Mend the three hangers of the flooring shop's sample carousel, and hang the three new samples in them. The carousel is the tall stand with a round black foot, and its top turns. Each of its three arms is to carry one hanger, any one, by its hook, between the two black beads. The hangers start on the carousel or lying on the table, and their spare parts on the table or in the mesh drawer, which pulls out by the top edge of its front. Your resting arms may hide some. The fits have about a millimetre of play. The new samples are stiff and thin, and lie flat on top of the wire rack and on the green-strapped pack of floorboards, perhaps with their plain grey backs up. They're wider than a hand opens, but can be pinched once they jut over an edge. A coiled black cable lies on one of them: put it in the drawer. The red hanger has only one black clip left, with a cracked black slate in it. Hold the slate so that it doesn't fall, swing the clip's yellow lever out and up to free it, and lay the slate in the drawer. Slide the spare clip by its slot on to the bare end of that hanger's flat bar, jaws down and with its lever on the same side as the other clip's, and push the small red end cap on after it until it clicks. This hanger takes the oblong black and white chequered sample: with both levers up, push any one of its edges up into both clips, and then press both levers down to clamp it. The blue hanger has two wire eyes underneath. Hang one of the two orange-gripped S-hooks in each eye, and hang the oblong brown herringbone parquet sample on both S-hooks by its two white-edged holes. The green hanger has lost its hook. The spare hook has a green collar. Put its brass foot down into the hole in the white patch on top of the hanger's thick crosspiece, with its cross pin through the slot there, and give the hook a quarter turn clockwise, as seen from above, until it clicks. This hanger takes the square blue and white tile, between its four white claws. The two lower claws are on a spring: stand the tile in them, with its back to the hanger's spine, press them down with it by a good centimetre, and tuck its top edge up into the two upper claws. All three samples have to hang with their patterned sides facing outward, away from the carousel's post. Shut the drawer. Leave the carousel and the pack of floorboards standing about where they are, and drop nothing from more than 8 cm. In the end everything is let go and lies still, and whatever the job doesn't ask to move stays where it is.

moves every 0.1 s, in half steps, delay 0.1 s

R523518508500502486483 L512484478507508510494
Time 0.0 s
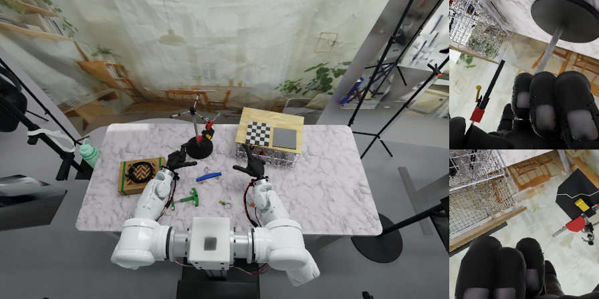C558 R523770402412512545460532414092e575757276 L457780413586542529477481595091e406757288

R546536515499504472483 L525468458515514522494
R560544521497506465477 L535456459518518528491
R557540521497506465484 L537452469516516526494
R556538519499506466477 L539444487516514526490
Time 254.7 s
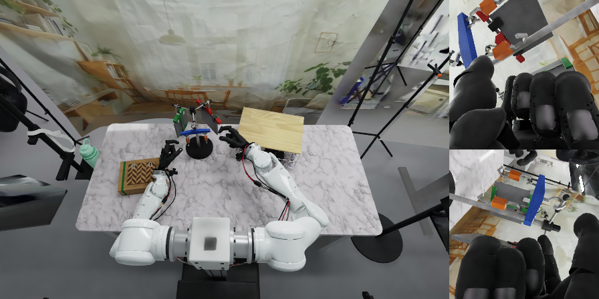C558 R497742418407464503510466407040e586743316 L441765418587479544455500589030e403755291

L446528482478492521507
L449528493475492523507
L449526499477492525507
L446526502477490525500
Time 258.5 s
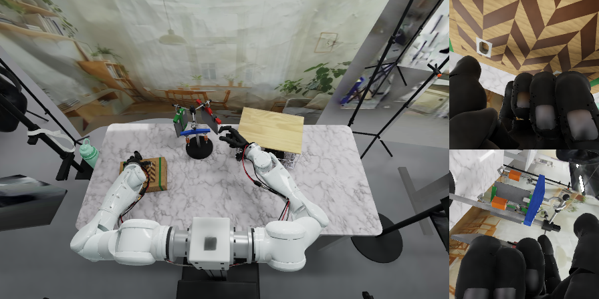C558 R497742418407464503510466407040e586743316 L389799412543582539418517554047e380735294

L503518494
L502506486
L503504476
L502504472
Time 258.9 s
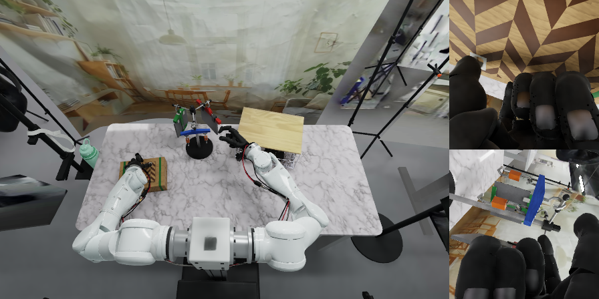C558 R497742418407464503510466407040e586743316 L389800410543581539418517554047e380736292

L506504462
L505504453
L507504449
L505504450
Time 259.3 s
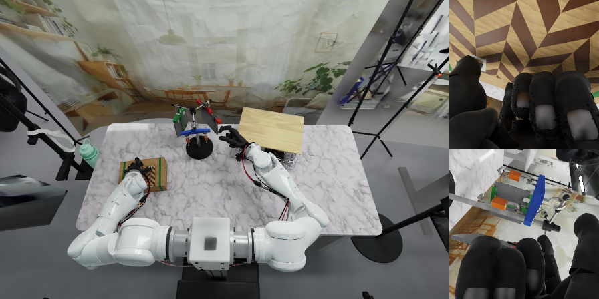C558 R497742418407464503510466407040e586743316 L390800402543581539418517554047e378734286

L505504450
L505506450
L504506460
L503506470
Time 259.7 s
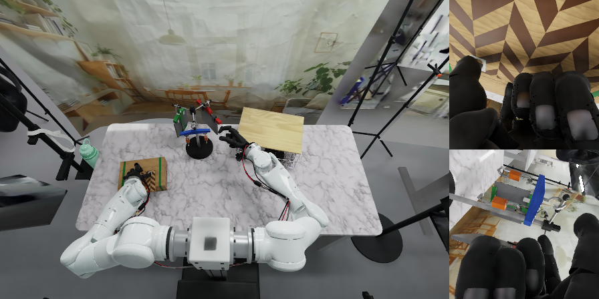C558 R497742418407464503510466407040e586743316 L392800394543581539418517554048e376730280

L499474483500496494500
L497446492500492489500
L494452486504486481500e503494465
L495476470503480473500e518512448
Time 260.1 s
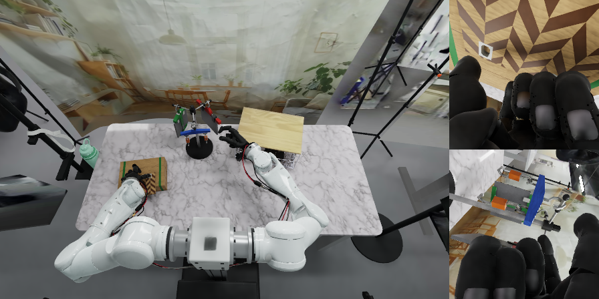C558 R497742418407464503510466407040e586743316 L391792392547578543416523550048e376728275

L497494453500478467494
L494492454500478467494
L493492449499480469495
L491492448499480469500
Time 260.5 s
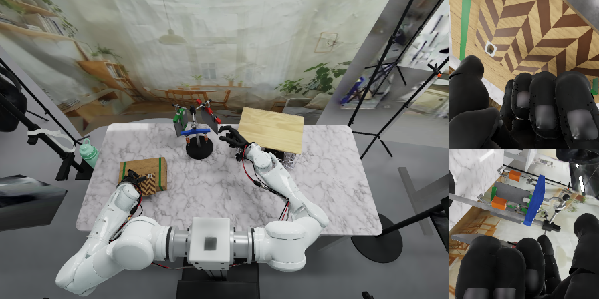C558 R497742418407464503510466407040e586743316 L391791383556566550418542538043e381730264

L490494447500478467500
L488496445500478467500
L490496444500478467494
L488496445499478469494
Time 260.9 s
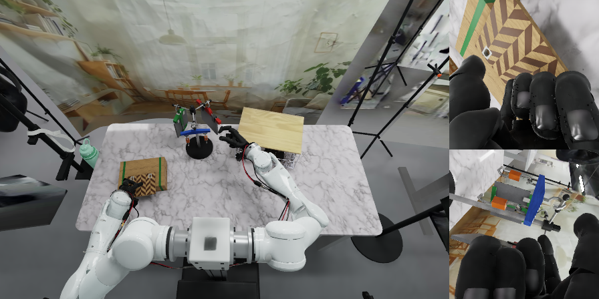C558 R497742418407464503510466407040e586743316 L389789372562552559425561526038e388732252

L488500448499478469495
L488502451502478469500
L490508455502476469500
L489510459502476469500
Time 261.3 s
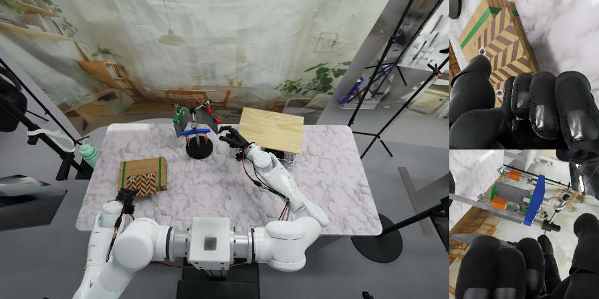C558 R497742418407464503510466407040e586743316 L388790363563537569438577516033e396733244

L489514465502476469500
L488518469503476470500
L488524478503478470500
L487526485503478467500
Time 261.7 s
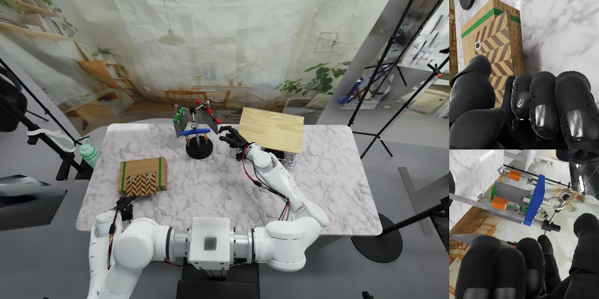C558 R497742418407464503510466407040e586743316 L387793357558522578454588509033e404736240

L486526495503478467500
L486528500505478469500
L488526510506480470500
L489524515506482473500e508522521
